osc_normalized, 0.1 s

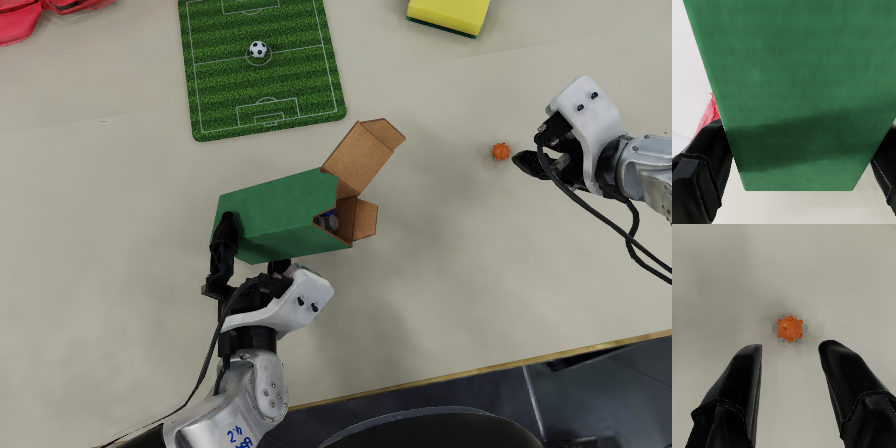R 370 -251 60, 60 36 -71, 51 -86 -1, 34. L 327 70 68, 97 -15 -17, -23 -57 -79, 64. Camera 103 28 672, 34 -7 -94, -20 -98 0

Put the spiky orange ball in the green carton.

[0.000, 0.006, 0.001, 0.000, 0.000, 0.000, 0.18, 0.000, 0.000, 0.000, 0.000, 0.000, 0.000, 0.44]
